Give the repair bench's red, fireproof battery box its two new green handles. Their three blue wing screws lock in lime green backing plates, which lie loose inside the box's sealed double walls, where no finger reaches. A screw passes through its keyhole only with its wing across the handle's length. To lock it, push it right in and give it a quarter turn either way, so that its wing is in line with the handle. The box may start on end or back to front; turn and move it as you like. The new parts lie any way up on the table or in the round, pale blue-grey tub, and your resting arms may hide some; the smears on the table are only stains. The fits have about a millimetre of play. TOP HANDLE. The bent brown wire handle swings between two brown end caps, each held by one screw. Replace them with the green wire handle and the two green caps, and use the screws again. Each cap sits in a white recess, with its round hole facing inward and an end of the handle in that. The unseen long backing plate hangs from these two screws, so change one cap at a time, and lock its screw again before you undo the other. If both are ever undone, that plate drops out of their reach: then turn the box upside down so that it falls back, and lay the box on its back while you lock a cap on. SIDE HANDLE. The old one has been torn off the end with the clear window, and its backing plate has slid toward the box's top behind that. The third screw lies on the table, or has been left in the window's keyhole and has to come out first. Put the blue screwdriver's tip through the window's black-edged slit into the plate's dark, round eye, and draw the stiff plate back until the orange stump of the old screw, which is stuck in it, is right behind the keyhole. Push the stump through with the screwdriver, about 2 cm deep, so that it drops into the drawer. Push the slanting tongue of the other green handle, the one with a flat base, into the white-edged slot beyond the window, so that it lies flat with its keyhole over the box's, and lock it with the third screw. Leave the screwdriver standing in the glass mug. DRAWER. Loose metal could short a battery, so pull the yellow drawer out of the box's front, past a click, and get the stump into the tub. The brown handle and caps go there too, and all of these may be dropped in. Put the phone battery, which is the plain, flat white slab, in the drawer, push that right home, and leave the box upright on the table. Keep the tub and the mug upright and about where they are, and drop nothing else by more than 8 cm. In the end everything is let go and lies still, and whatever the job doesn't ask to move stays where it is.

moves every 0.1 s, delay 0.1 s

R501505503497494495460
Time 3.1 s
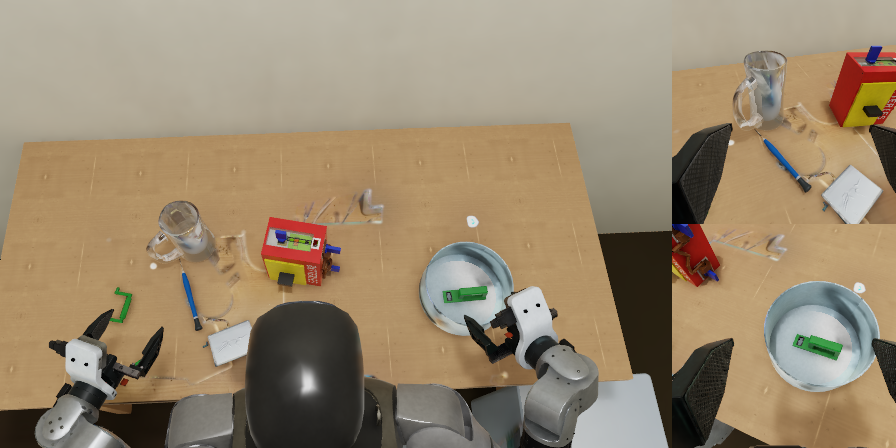C567 R563709302463561571589503545083e569699238 L429710296532526591595496468083e447717233

R502510506495488491460
R505518511491479484467
R506523513489474480486
R507527515487471478495
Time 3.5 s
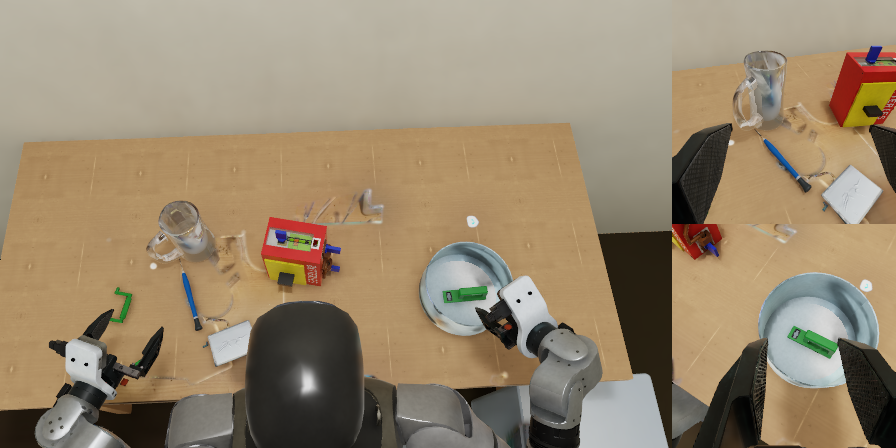C567 R564714306461573556577493563037e573694242 L429710296532526591595496468083e447717233

R508528514487471478500
R509528514487470477500
R509528513486470477500
R509528513486470477500e507467542
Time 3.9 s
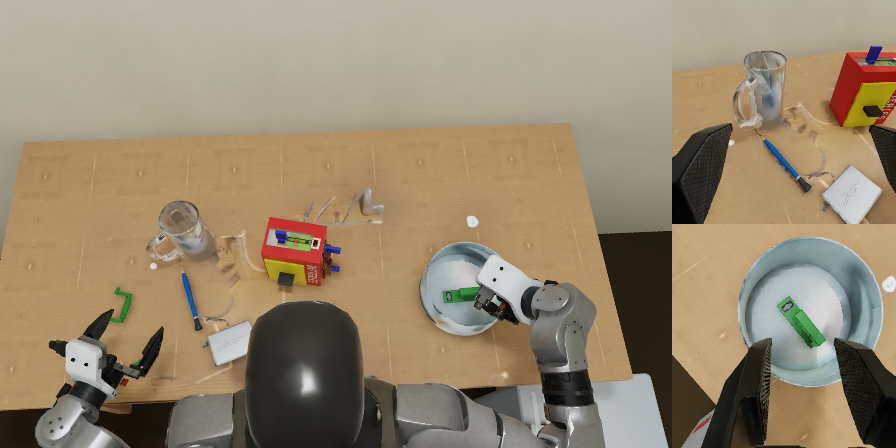C567 R566723312468590530545487588036e579684254 L429710296532526591595496468083e447717233

R510528512486471478500e502471545
R510531511486472478500
R511535509485472478500
R513538502485478480500
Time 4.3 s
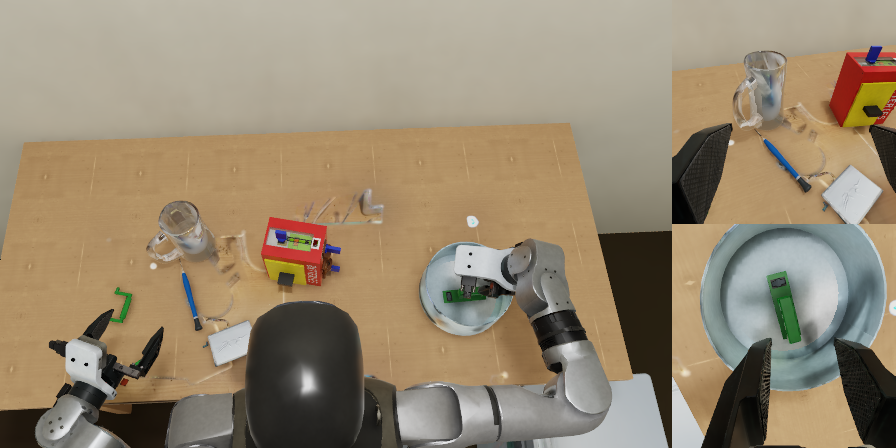C567 R567730320485598511506490599036e579679269 L429710296532526591595496468083e447717233

R514537498487483483500
R512525498493492489500
R508514501498496494500
R505504503
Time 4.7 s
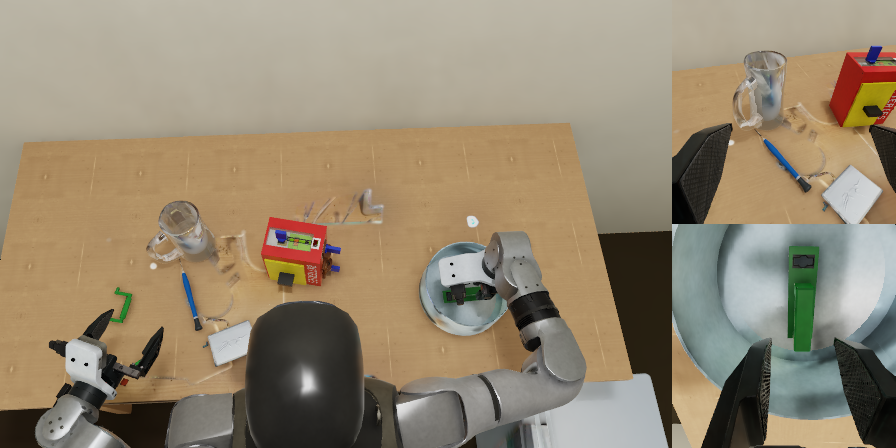C567 R570742318498600497491503600036e576685276 L429710296532526591595496468083e447717233

R502499505e500495503
R501497505e500494502
R501495505
R500496505
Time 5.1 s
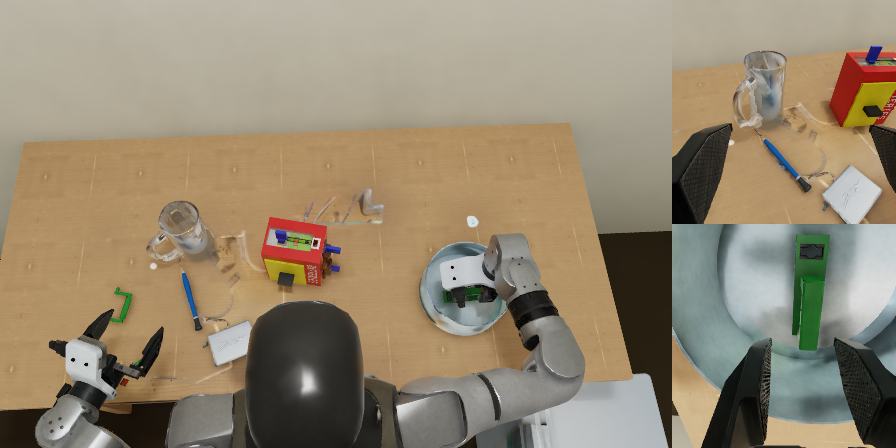C567 R571743318500600496490504599036e576685276 L429710296532526591595496468083e447717233

R500495505
R500495505
R500496504
R500498503
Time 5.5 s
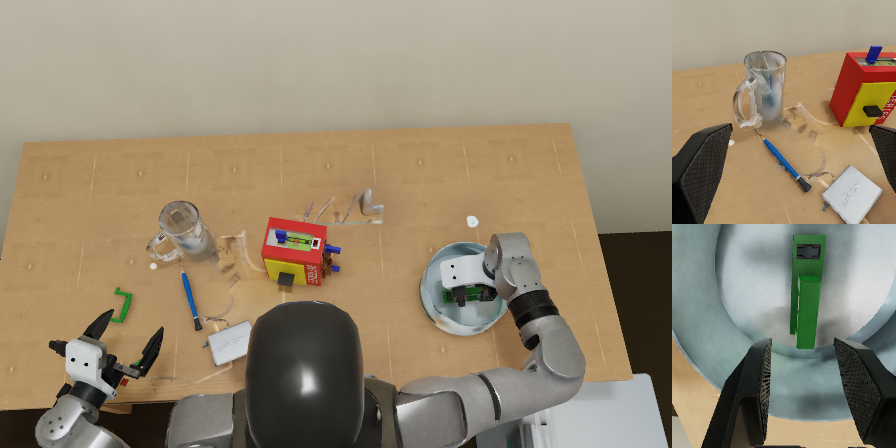C567 R571742319500600498490502600036e576685277 L429710296532526591595496468083e447717233

hold
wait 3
R500507501500501501492
R500514502501501501492
R500519502501501501495
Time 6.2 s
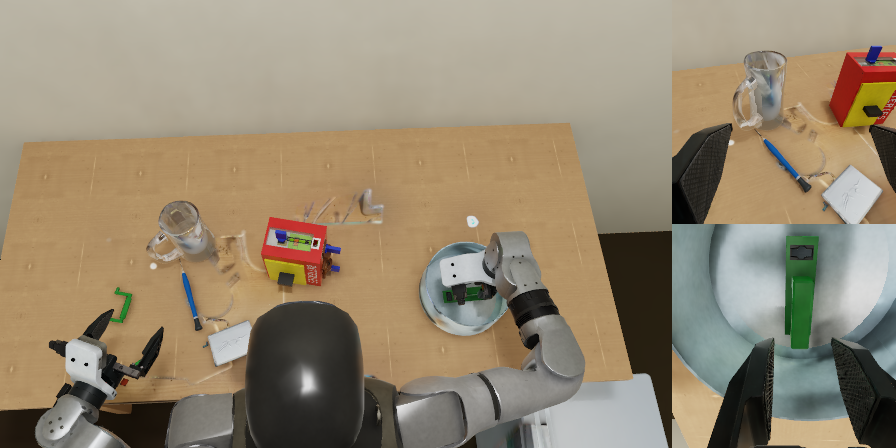C567 R570743320498600499492501600029e576686277 L429710296532526591595496468083e447717233

R501520500
R502517498
R502514497
R501511497
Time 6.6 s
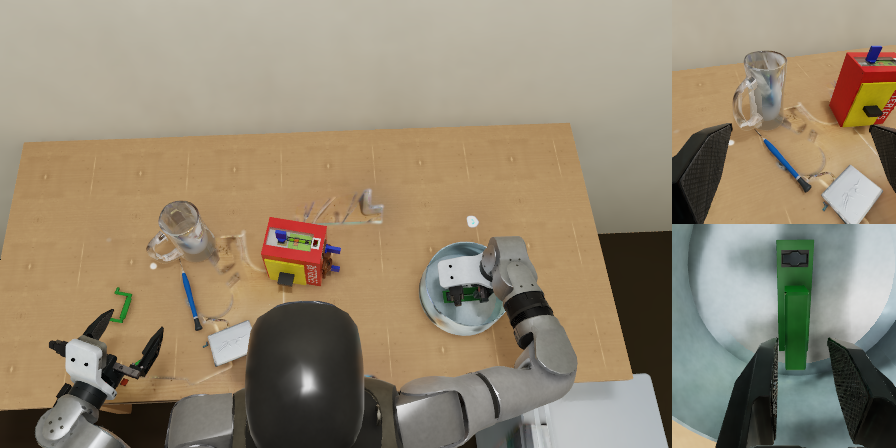C567 R570749321498600500493499600029e575689278 L429710296532526591595496468083e447717233

R500511497
R500508497
R501505497
R501503498
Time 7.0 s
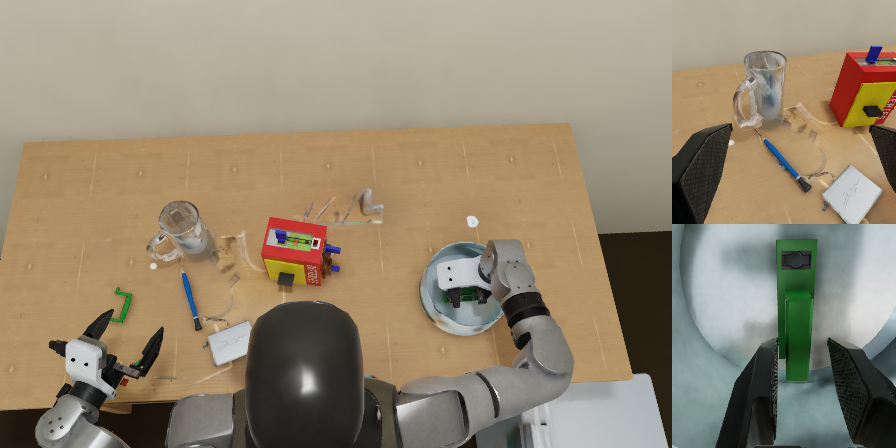C567 R570751321498600500493499600029e574690278 L429710296532526591595496468083e447717233

R500503497
R500503498499499500472
R499503498499499500472
R500502498499499500485
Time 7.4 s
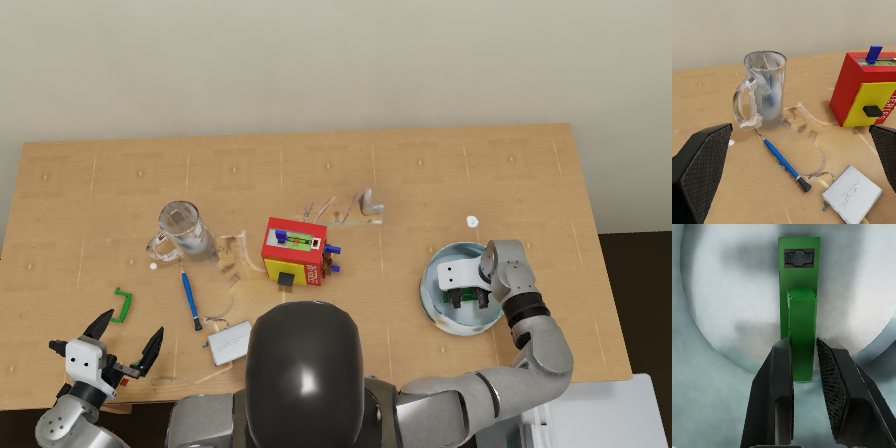C567 R570751321498600500492500600014e574690278 L429710296532526591595496468083e447717233

R500502498499500500487
R499502498499500500487
R499502499499500500487
R499502499
R500502498
R499502499
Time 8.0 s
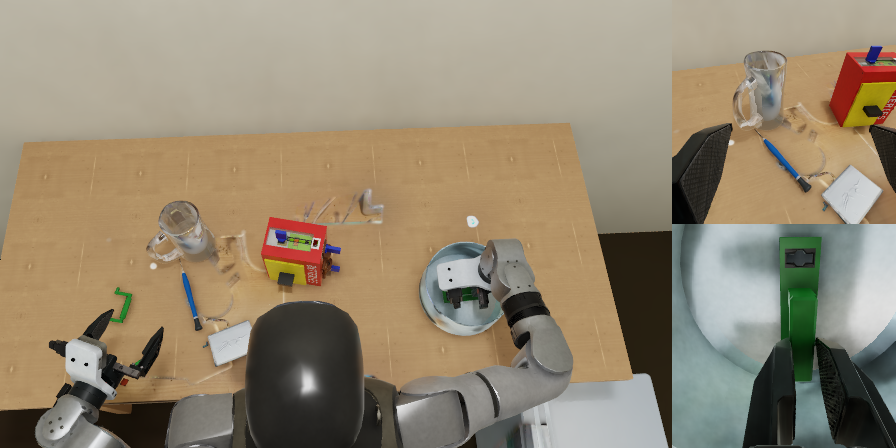C567 R570751321498600500492500600014e574689278 L429710296532526591595496468083e447717233

R499502499
R499501499
R499501499
R499502499
R500502499
R499493499
R499484499
R499466499
R498452501
R490449500501499501490
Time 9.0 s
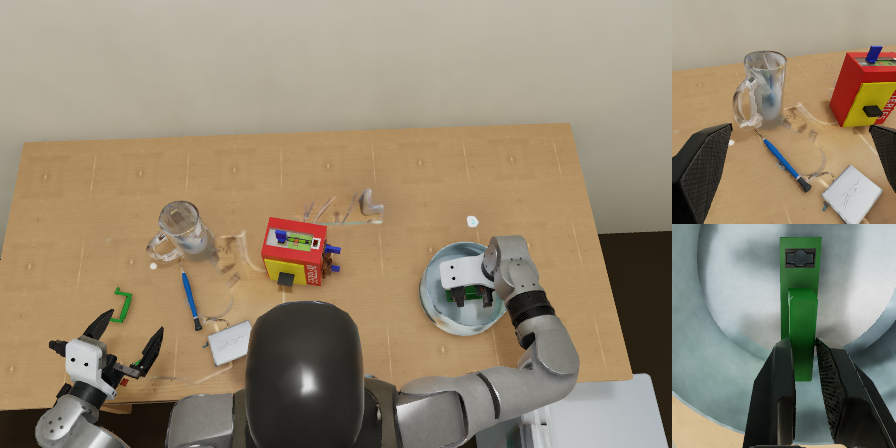C567 R572742320500600499491501600014e576685277 L429710296532526591595496468083e447717233

R482451499501497502490
R466464494501495502490
R454476490501493502490
R439485485501490501490e497493510
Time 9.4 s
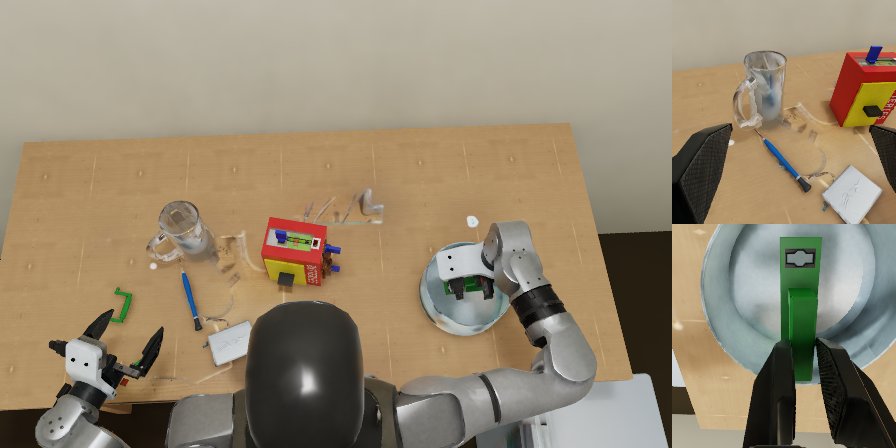C567 R562729318499600499485501599014e576679278 L429710296532526591595496468083e447717233

R433487483501489500490e493500521
R430495477498489499490
R432500474497490498490
R435502476499490498490
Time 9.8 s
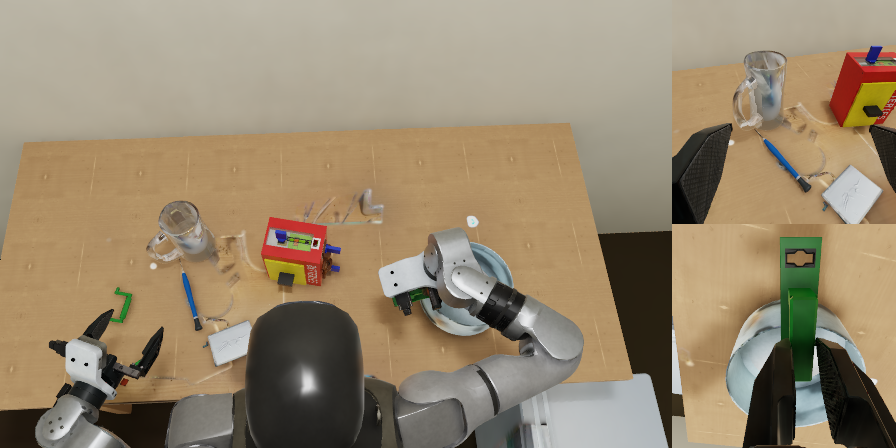C567 R536725313497600501469498595014e570680288 L429710296532526591595496468083e447717233

R438505475499491497490
R441517475498492497490
R444525478498493496490
R451535483499494497490
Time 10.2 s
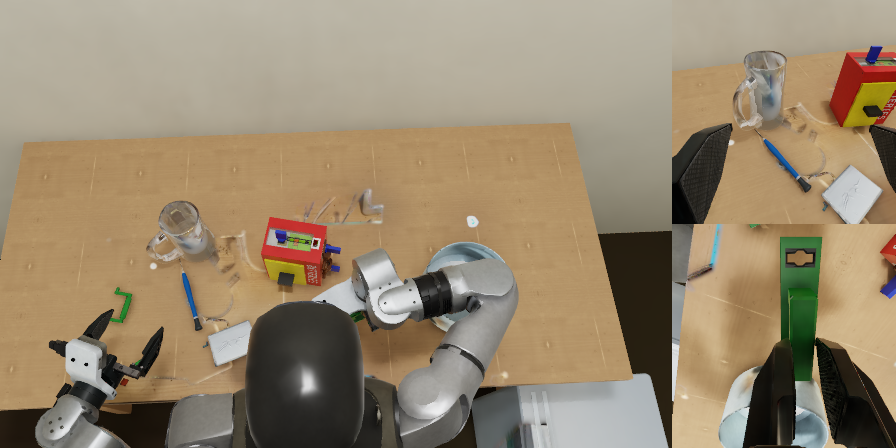C567 R512729302499600498454501589014e550684303 L429710296532526591595496468083e447717233

R454540490502495497490
R460538493503496498490
R463534495504496499490
R475529499503497499490
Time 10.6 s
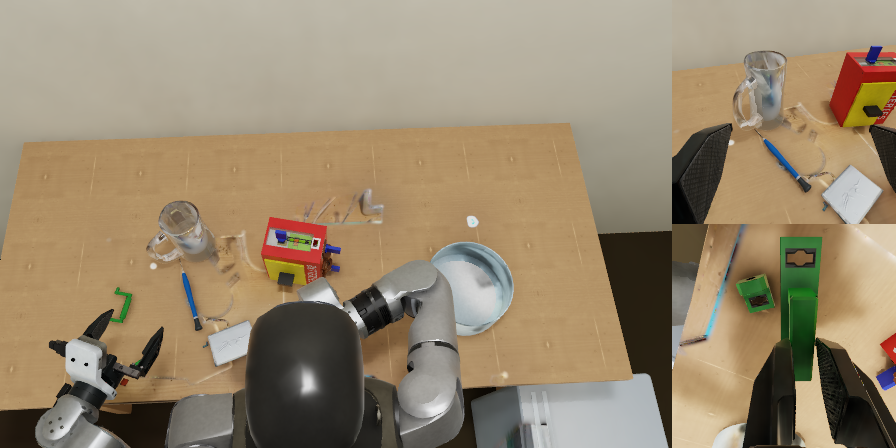C567 R496742297501600498448502586014e533695304 L429710296532526591595496468083e447717233

R482526501503498499490
R490519503
R494513502e496503498
R497506502e499498501
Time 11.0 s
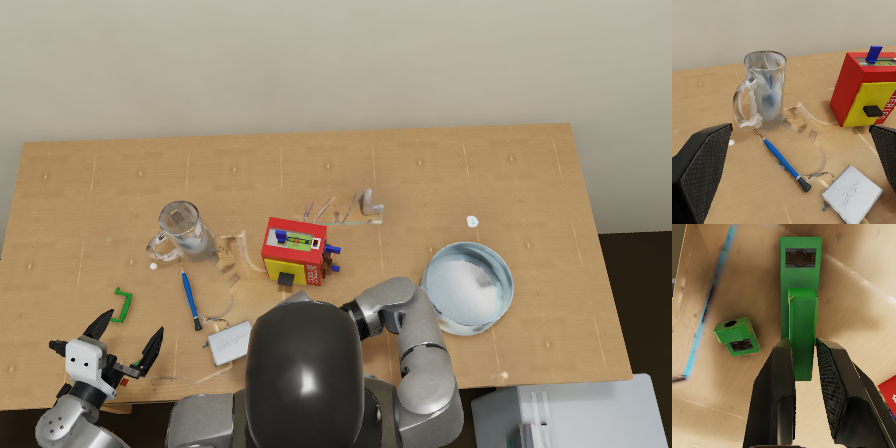C567 R492750298502600502448499585014e528700301 L429710296532526591595496468083e447717233

R499502497
R498500498
R498499499
R498499499
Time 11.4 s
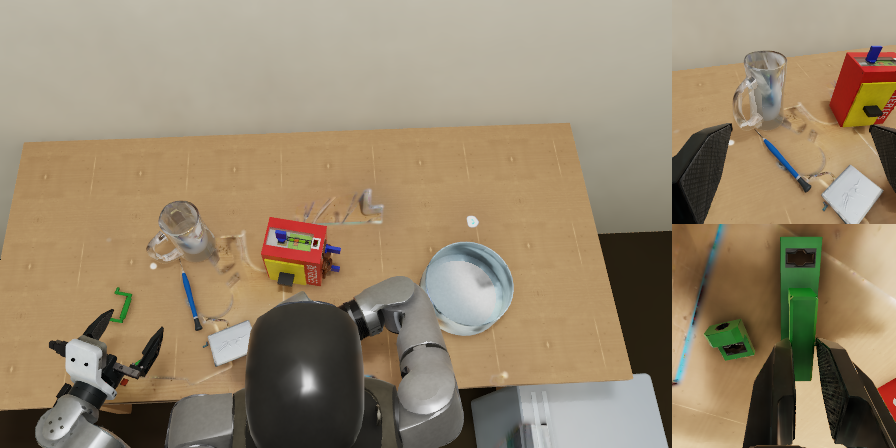C567 R492751298503600501447501585014e527700301 L429710296532526591595496468083e447717233

R498499499
R498499499
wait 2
R500501499
R500503499
R500504499499499501490
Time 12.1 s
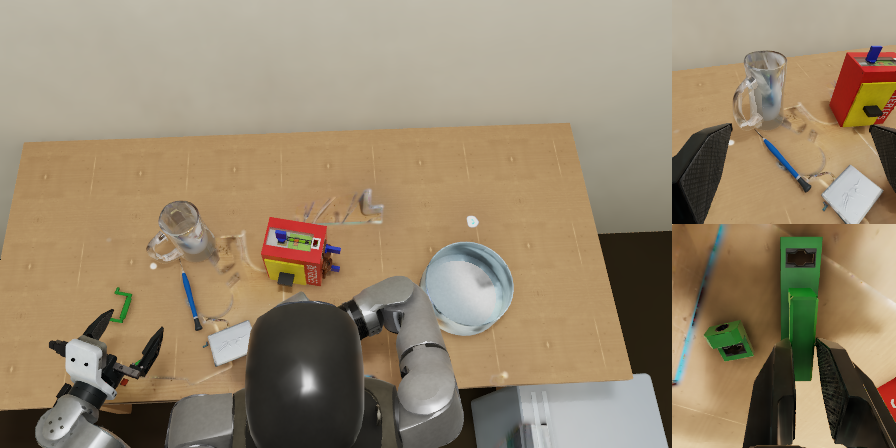C567 R492751297502600501447500585014e527700301 L429710296532526591595496468083e447717233

R500505500
R500500500500500500490
R500500500500500500490
hold
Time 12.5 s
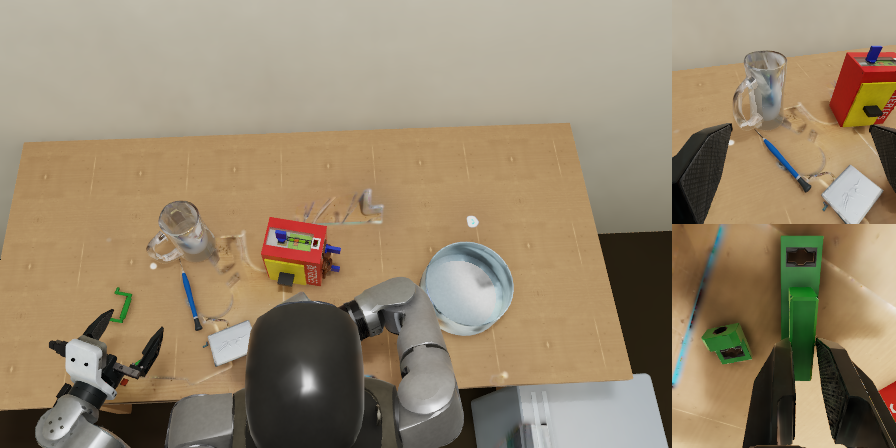C567 R491751298501600501446500584014e528701301 L429710296532526591595496468083e447717233

hold
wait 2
R500500500500500500514
R500500500500500500514
R500500500500500500511
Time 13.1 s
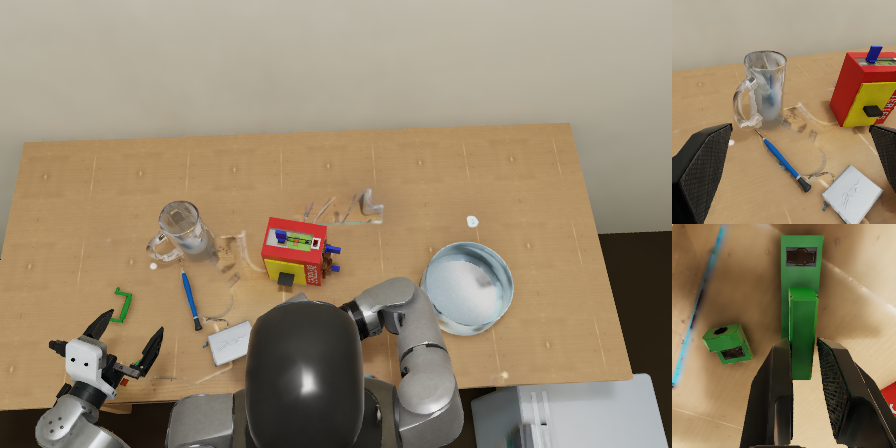C567 R491751297501600501446500584025e528701301 L429710296532526591595496468083e447717233

hold
hold
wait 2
R500490500
R500480500
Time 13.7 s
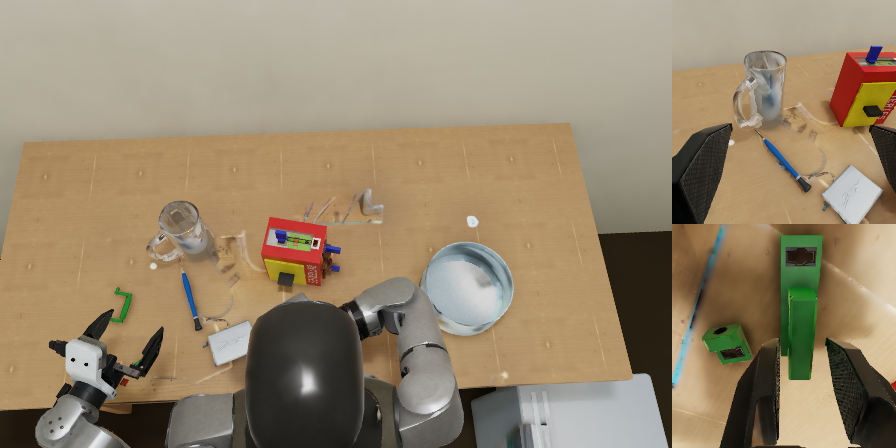C567 R491751297501600501445500584026e528699302 L429710296532526591595496468083e447717233

R502464504499503506500
R505455507497506511500
R508445514494509521500
R507439518493510528500
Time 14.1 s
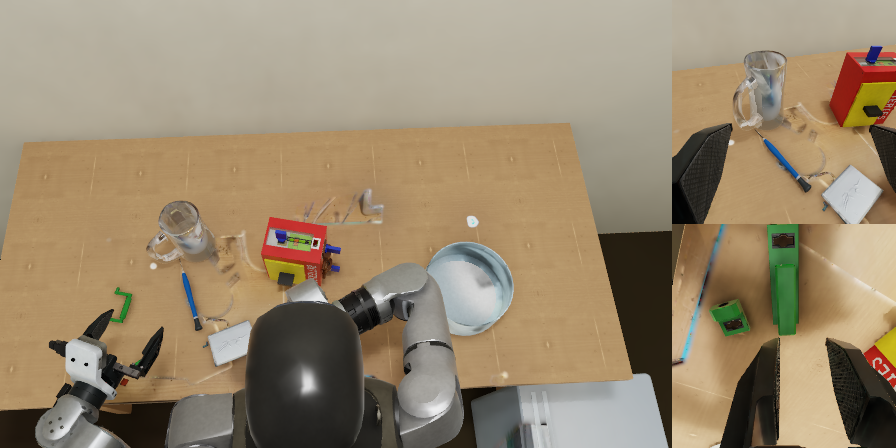C567 R493737301490599499452496588026e536695303 L429710296532526591595496468083e447717233

R509445525494512535540e562500484
R506452527495512539540e555511472
R508465531494513542540
R507471535496514544523
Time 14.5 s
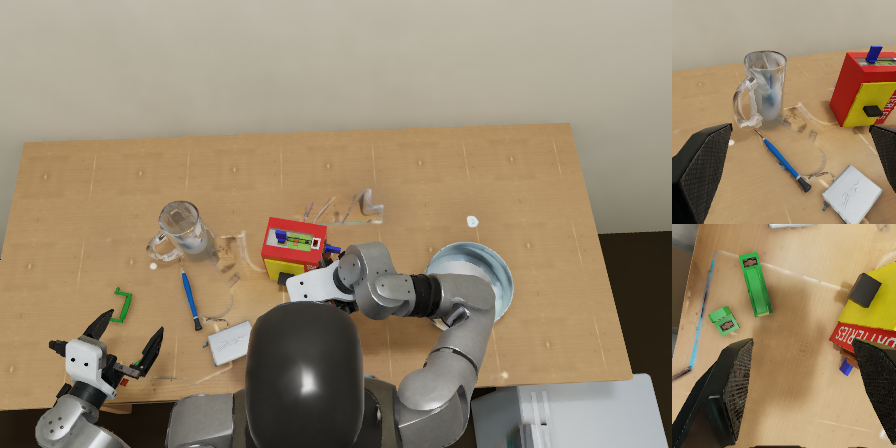C567 R498723309449586493473492596071e553698296 L429710296532526591595496468083e447717233

R512480541497517543511
R514484542497517543500
R516495541496517542500e497524472
R517502540496517542500e489520481
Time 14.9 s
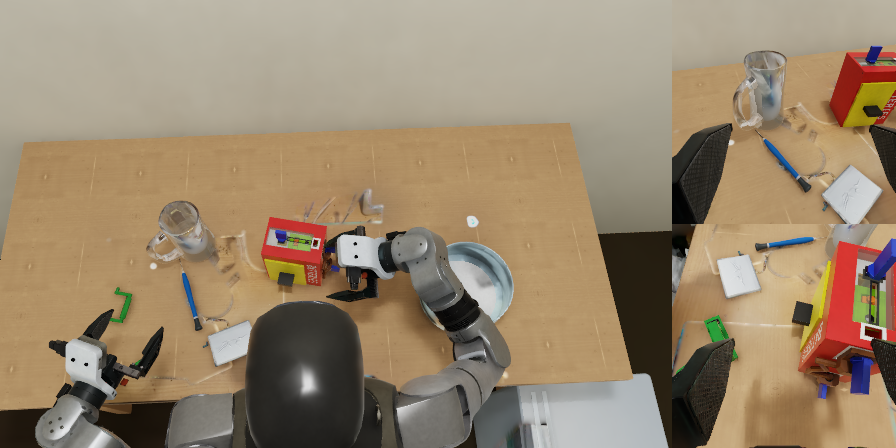C567 R502721323413549503500493600082e558709283 L429710296532526591595496468083e447717233

R514513530497513532500
R510521521499509524500
R507520511500505513500
R504515505500503509500
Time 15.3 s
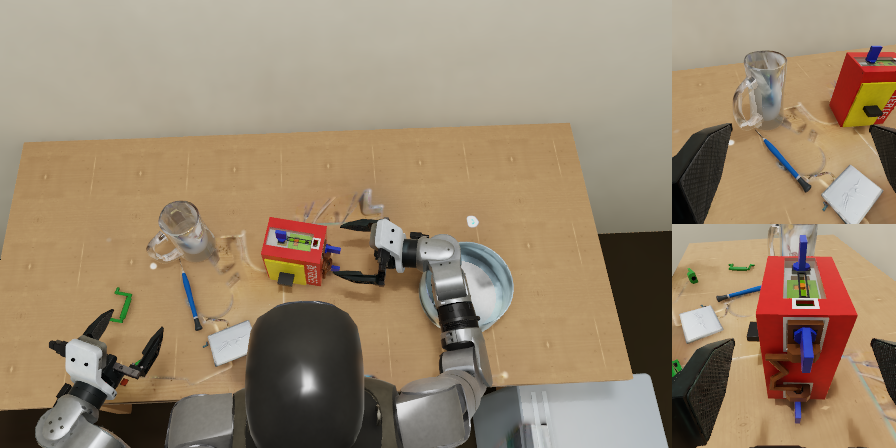C567 R505728332403521515516500599082e553714280 L429710296532526591595496468083e447717233

R501506502500501505500
R499500501500500503500
R498496500
R498495500
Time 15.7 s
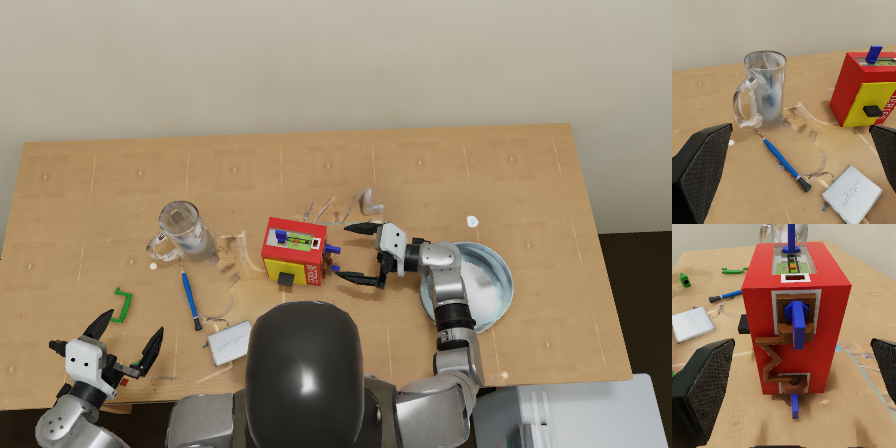C567 R506731332403519517517501598082e552715280 L429710296532526591595496468083e447717233

R498496500
R498495500
R498496499
R499498499
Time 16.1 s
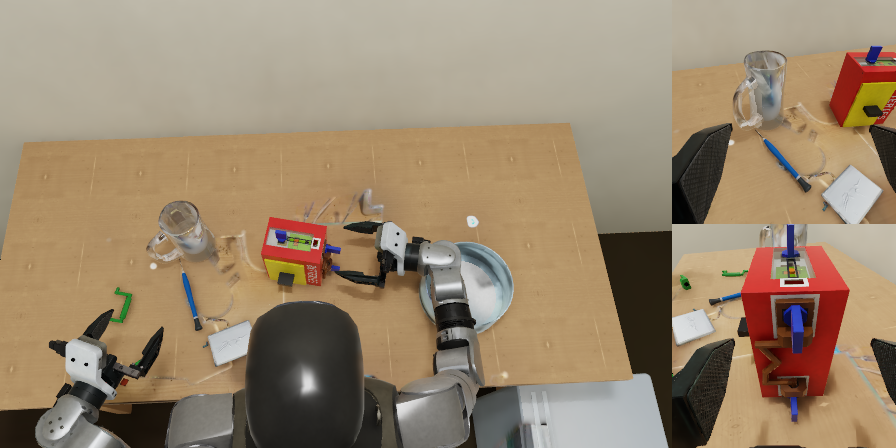C567 R506730332403518517517501599082e552715280 L429710296532526591595496468083e447717233

hold
hold
hold
R492500500
R485501501501499500500
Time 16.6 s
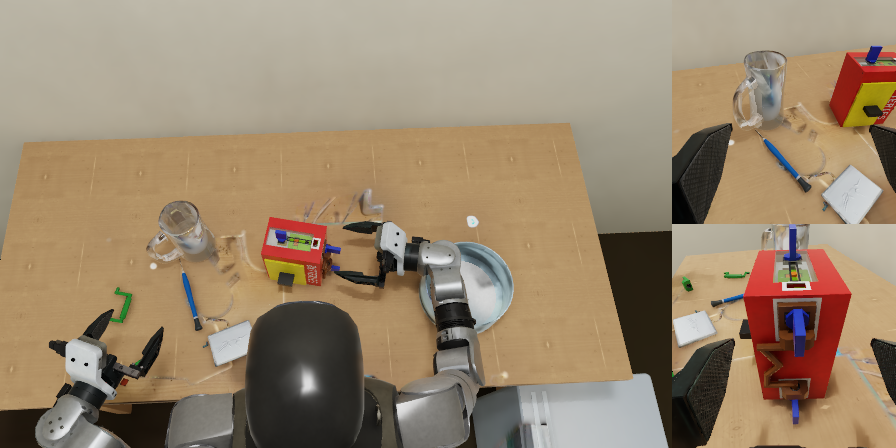C567 R505730332403517516516501599082e551715280 L429710296532526591595496468083e447717233

R480502502
R480504503
R481506503
R482506504
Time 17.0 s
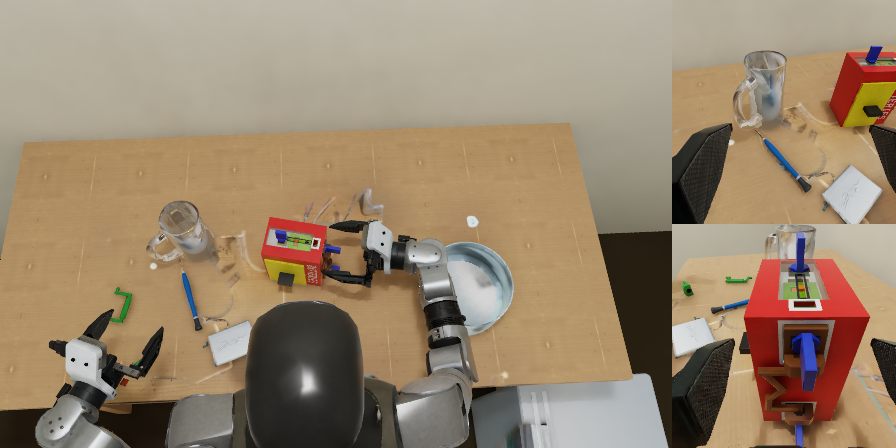C567 R498729332402516515515500599082e549716281 L429710296532526591595496468083e447717233

R485506503
R487506503
R492505502
R495504501
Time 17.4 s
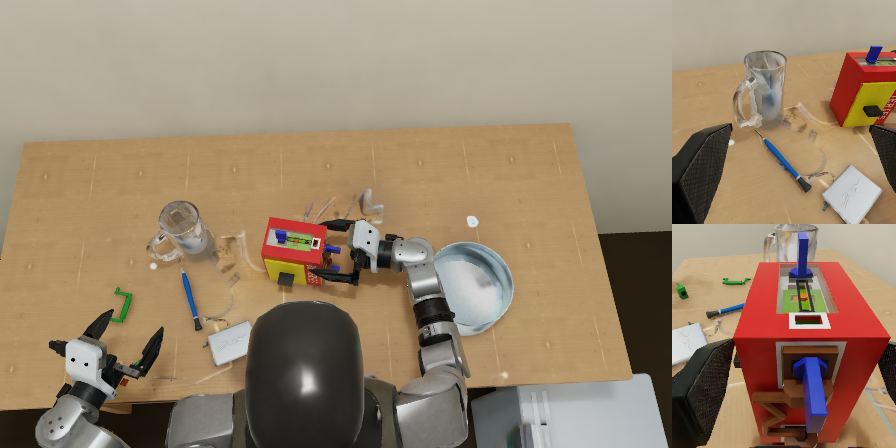C567 R494731333402517515515501599082e546716282 L429710296532526591595496468083e447717233

R498503500
R498502500
R498502500
R498502500
hold
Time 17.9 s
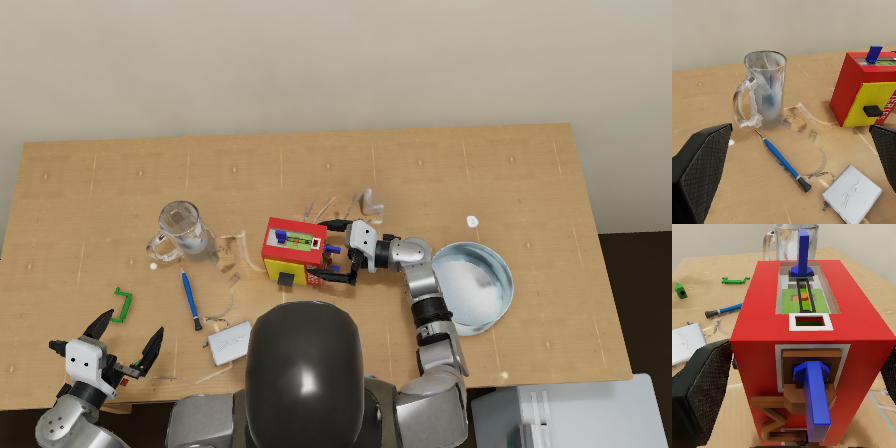C567 R493731333403517515515501599082e546716282 L429710296532526591595496468083e447717233

hold
hold
R500500500500500500460
R500500500500500500460
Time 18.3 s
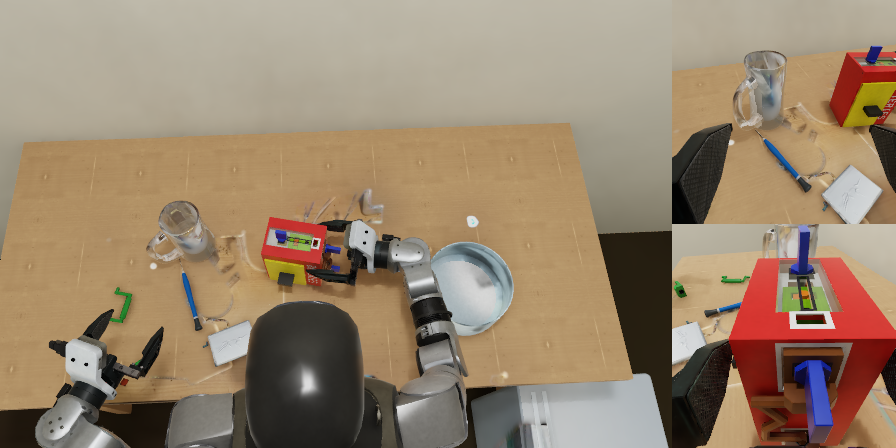C567 R493731334403517516516500599073e546716282 L429710296532526591595496468083e447717233

R500500499500500500460
R500500499500500500460
R500500499500500500460
hold
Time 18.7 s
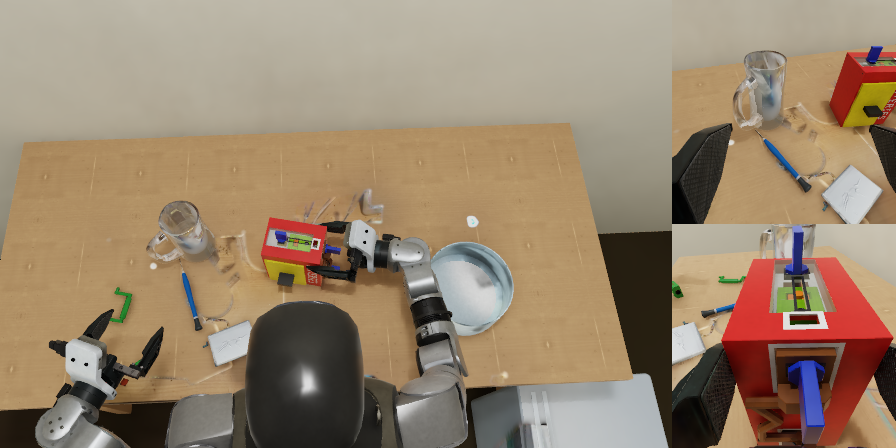C567 R493731334403517516516500599073e546716282 L429710296532526591595496468083e447717233

hold
hold
hold
R501493498499499500490 L503497507502500503460
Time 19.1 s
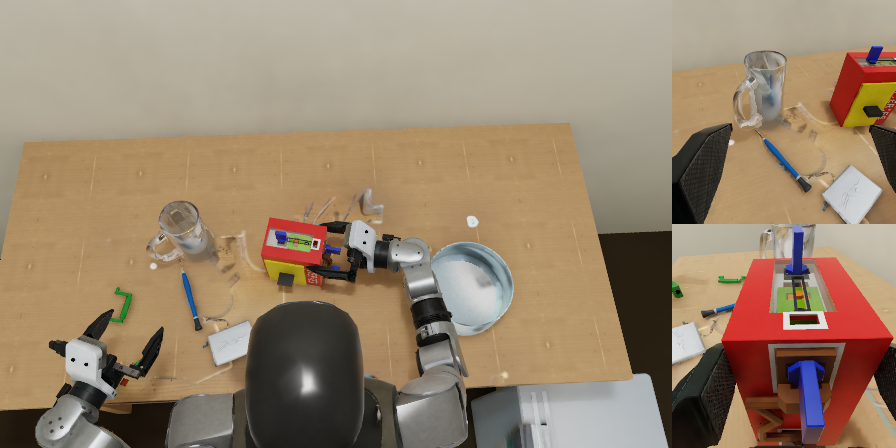C567 R493731334403517516516500599073e546716282 L429710296532526591595496468083e447717234

R502486497 L505495514503501505460
R510486487500493500490 L513489531507502511460
R517488480502489502490 L517486544510503516474e490503519
R522489477503486504490 L523481556513504522487e486503528
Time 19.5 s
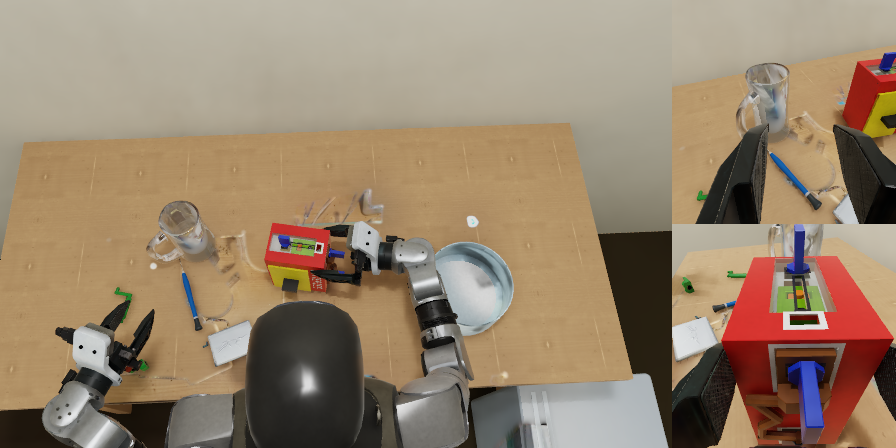C567 R497731329403521509510503599073e549716281 L431707305530522593594508468028e445718239

R522489476503486504490 L527478563515505524500
R518489483503490504490 L529476567517505525500
R513489489503493504490 L529478567516505526500
R506490497503497504490e512492502 L533475561517505527500
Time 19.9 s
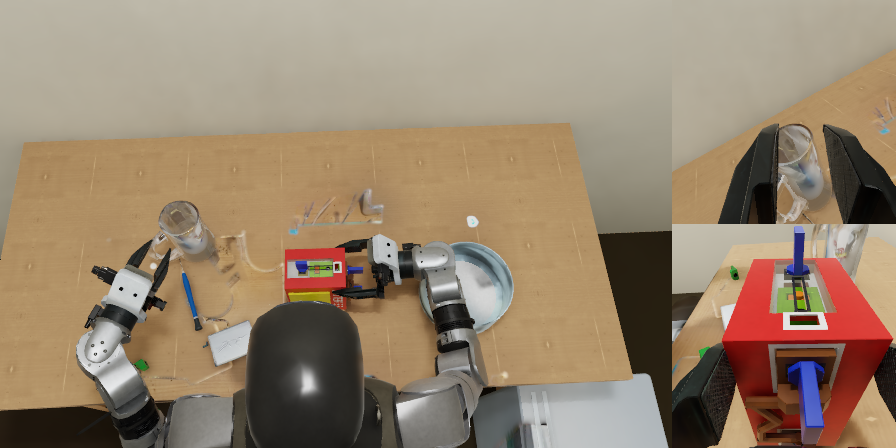C567 R504730321402520494495503600073e553714279 L439699329530514594584542467025e439718253

R503491501503500503490e512491503 L539470555520505528500
R500492503502501503490 L546462543524504528500
R497491505502501504490 L550455533526504528500
R499491505503501504490 L556452521529505529500
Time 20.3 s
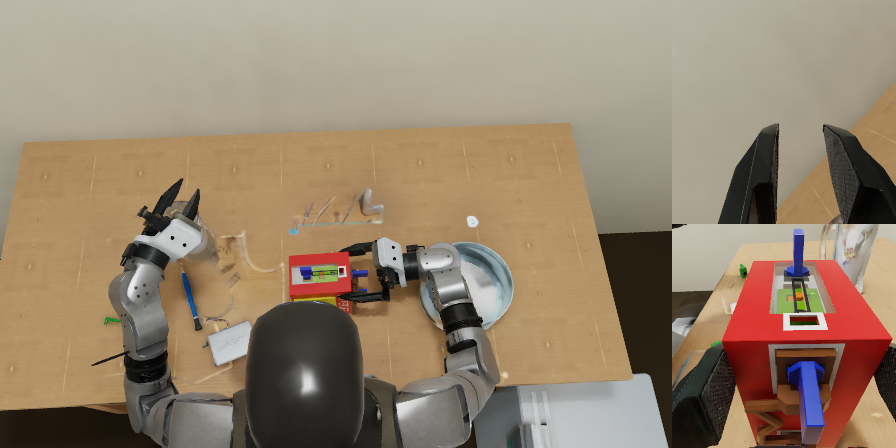C567 R505730320402520493493504600073e556713279 L452686346533500595563575479025e436714269

R500491506503501504490 L558451514531506529500
R500493505502502503490e506494503 L562454504533507528500
R500495504e507493503 L564454496534507528500
R499498501 L564461487535509527500
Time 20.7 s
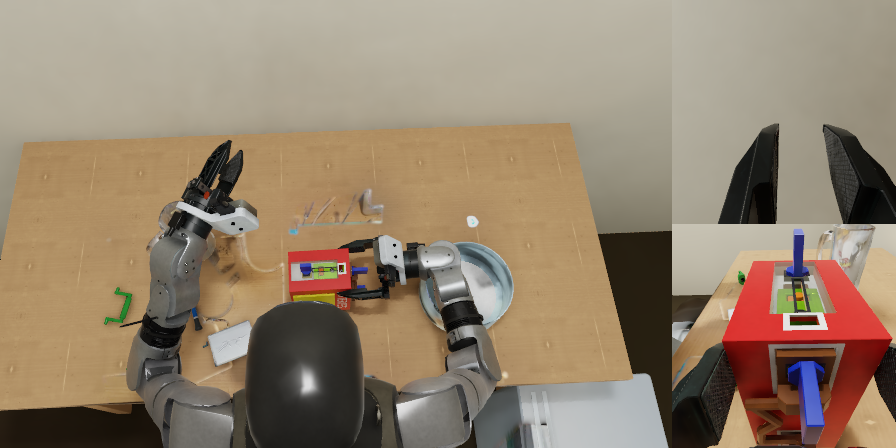C567 R505728322402518495495501600073e557712280 L473670351545479587532595507025e437709280

L563465482535509527500
L561476476535511527500
L560481472535512527500
L556492468534513527500
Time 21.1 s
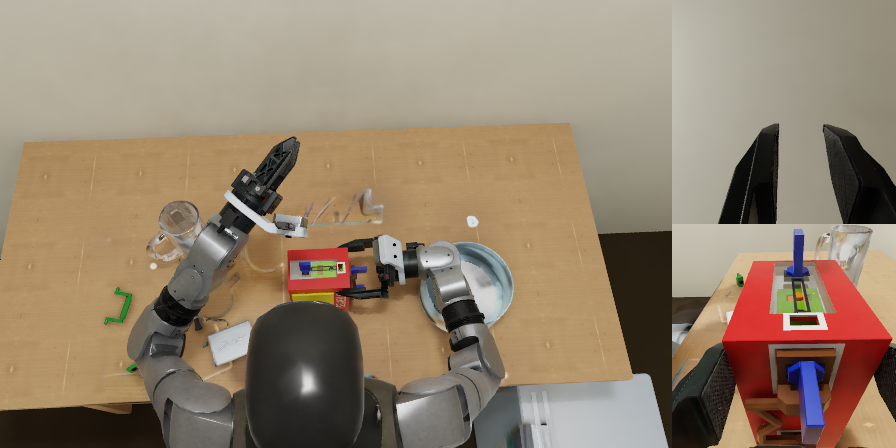C567 R505728322402517494494501600073e558711280 L495660344566466567503590543025e438703288

Re506494503 L554498466534513527500
Re506494503 L547509466533514527500
L542517466532515528500
L532527469530516530500
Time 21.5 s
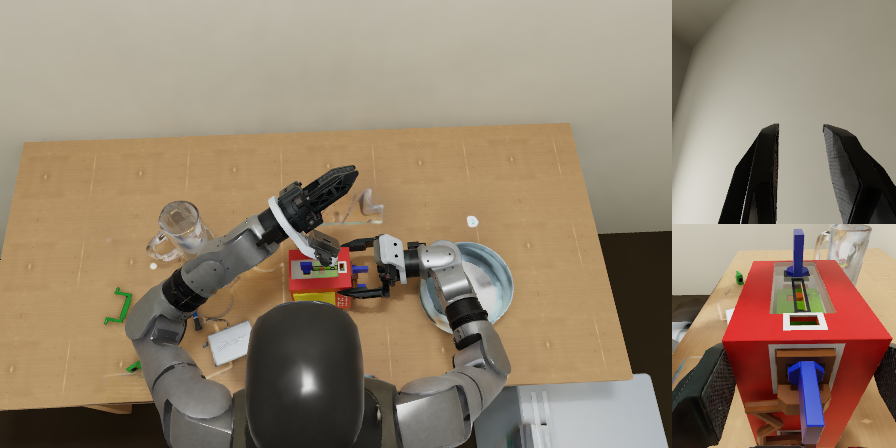C567 R505728322402517494494501600073e559710281 L513662333587472541487566574025e438696293

L525532471529517531500
L509541478525516533500
L496544484521515535500
L477548492517514537500
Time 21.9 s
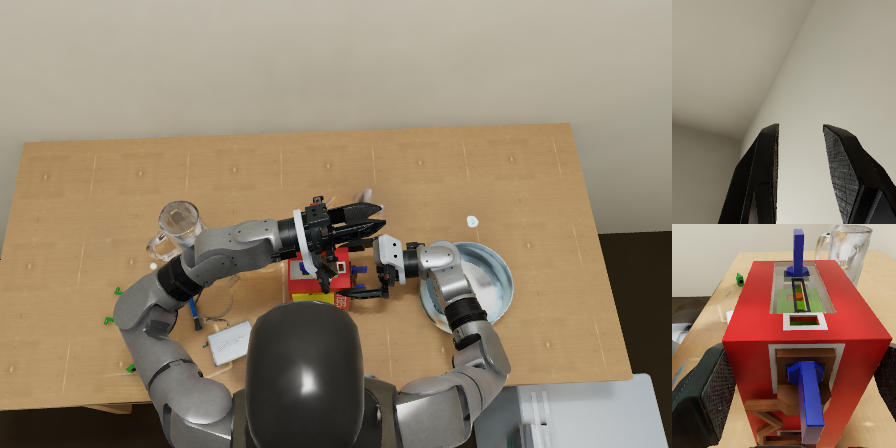C567 R505728321402517494494501600073e559710281 L518676324599503516484536592025e436688294

L466549498515513538500
Re504495503 L459551502513511538500
Re504494503 L457551504513511538500
L460544505512510535500
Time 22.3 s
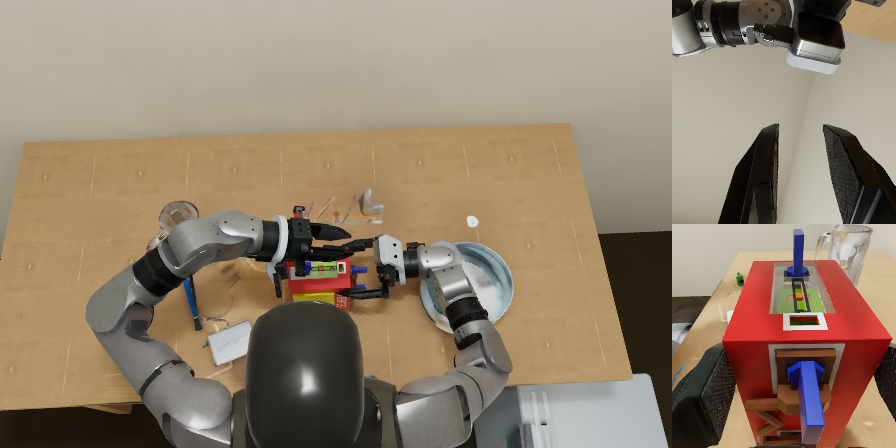C567 R505728322402518494495501600073e560709281 L505696322588547503488517598025e431680292

L464538506511508531500
L472528506510506524500
L478521506509505519500
L487512505506504512500
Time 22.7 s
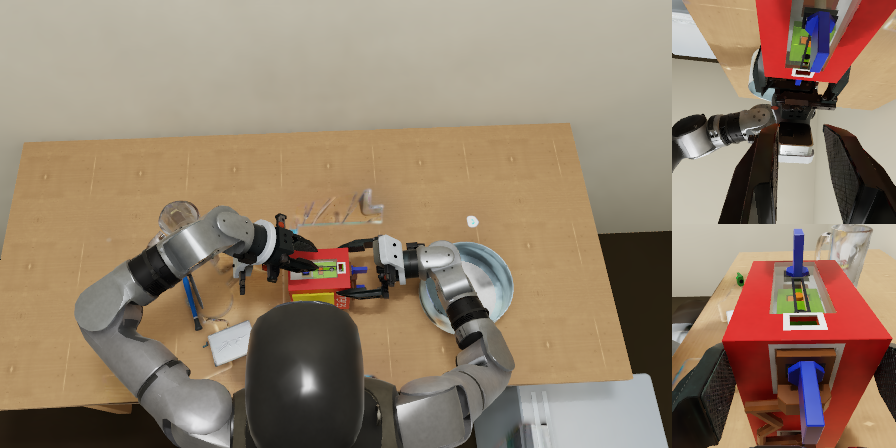C567 R505728321402517494494501600073e560708282 L494708322568573501493505600025e430674291

L493507503504503507500
L497501504503501503500
L500495506504500500500
L502492507504500499500
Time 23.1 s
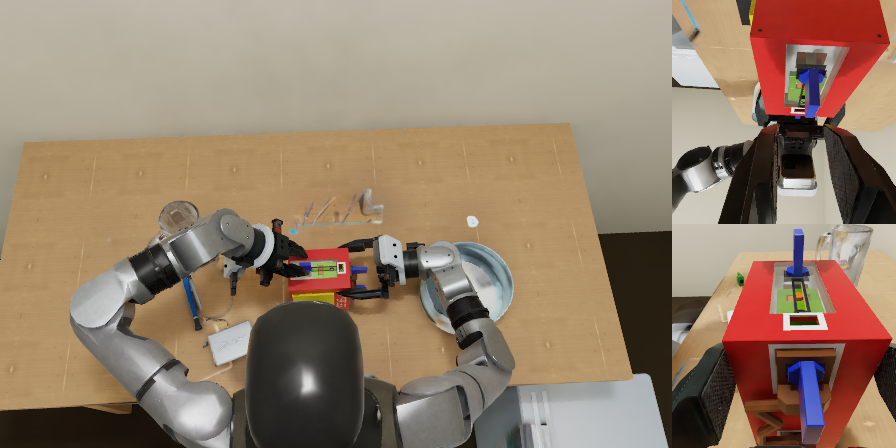C567 R505728321402517494494501600073e560708282 L492713321563578499496505600025e431670291

L503490507505500499500
L502490507505500499500
L503490507505500499500
L502492506503500499500
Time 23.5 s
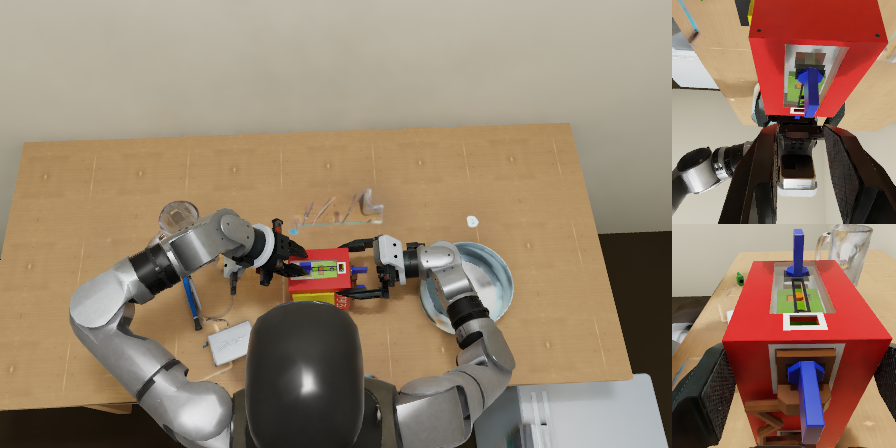C567 R505728321402517494494501600073e560708282 L492712322563578500496503600025e431669291

L502494504
L501496503
L501498501
hold
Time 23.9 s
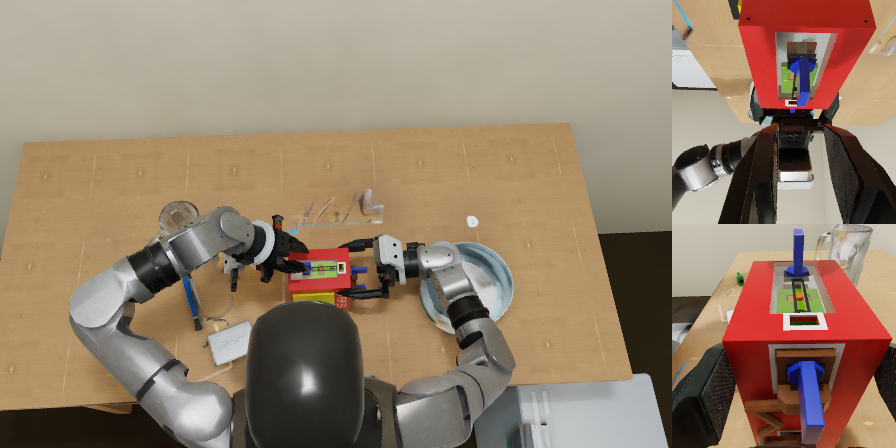C567 R505728321402517494494501600073e560708282 L493710323563578501496501600025e431669291

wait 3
R500504501499500501490
R500508501498500503490
R500509501498500503490
R500508499
